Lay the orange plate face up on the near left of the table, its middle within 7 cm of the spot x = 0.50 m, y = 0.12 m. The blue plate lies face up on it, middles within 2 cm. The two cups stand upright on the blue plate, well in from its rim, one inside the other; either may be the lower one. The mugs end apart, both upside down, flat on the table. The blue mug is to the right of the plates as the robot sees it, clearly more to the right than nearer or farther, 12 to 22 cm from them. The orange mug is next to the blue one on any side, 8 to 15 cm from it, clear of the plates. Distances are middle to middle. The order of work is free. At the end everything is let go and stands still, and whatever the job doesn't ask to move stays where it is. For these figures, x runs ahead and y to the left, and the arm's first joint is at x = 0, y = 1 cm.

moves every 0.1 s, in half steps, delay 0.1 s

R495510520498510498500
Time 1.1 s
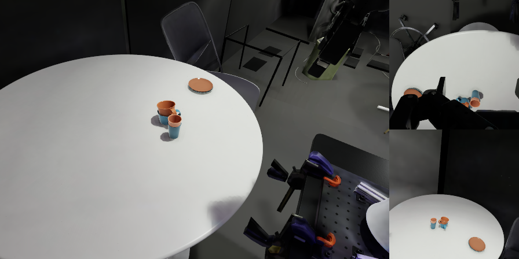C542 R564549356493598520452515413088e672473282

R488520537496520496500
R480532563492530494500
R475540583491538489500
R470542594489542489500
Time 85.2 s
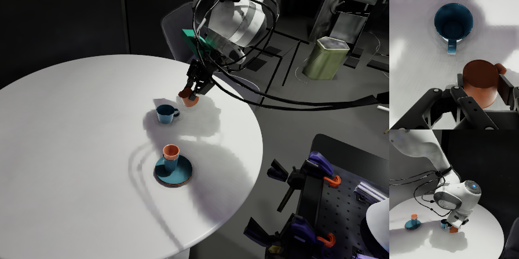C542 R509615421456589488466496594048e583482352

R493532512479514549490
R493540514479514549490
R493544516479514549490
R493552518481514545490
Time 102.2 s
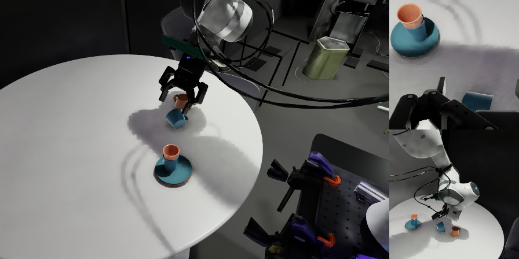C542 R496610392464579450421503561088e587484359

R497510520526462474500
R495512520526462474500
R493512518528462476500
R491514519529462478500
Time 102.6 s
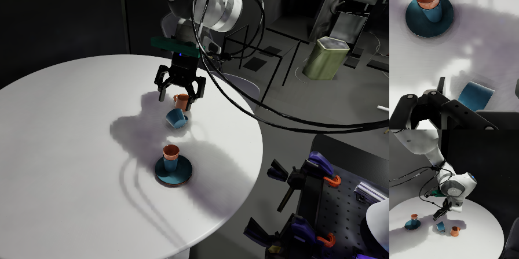C542 R498610393484588456411506545088e583485355

R491516519531460480500
R493514520531460480500
R493512522533460482500
R493510522533458484500
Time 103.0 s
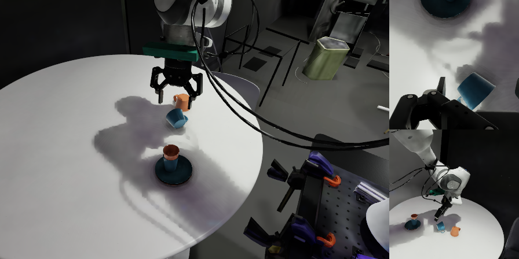C542 R499610394500595468404509526088e579485351

R491508521535458486500
R489506521537456490500
R489502521536456494500
R491500519538454496500
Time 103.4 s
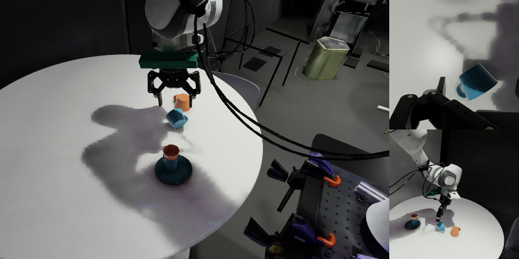C542 R500611396511598481401513510088e576485347

R497498516538454498500
R499498512538452500500
R499496510536452502500
R500494508536450502500
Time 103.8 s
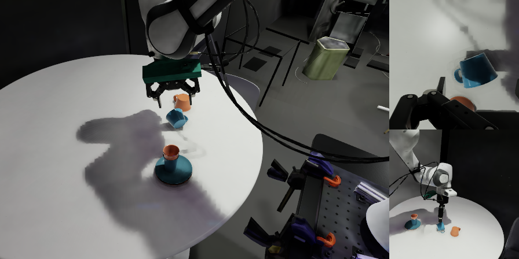C542 R500612398516599504402516489088e575482341

R498492506536450504500
R498492504536450506500
R496492502534452508500
R496492500533452510500
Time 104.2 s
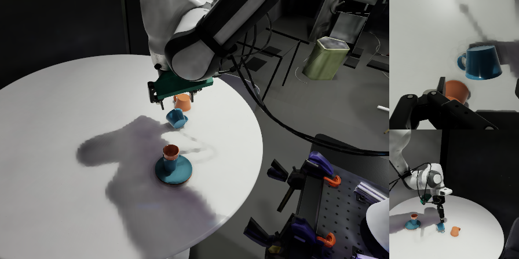C542 R501612401511596525407519469088e575479336

R492498496525462510500
R491504491519472509500
R487508491513480509500
R482504493510486507500
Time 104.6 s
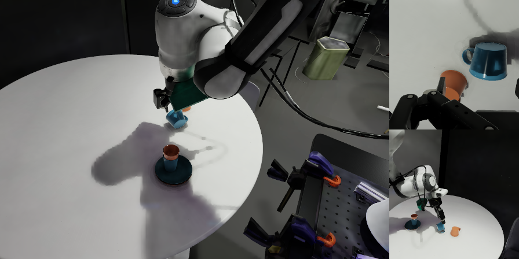C542 R503613402504593537413521455088e576477333

R480500493508490506500
R478496493506494506500
R476496493504496506500
R476496493504496504500
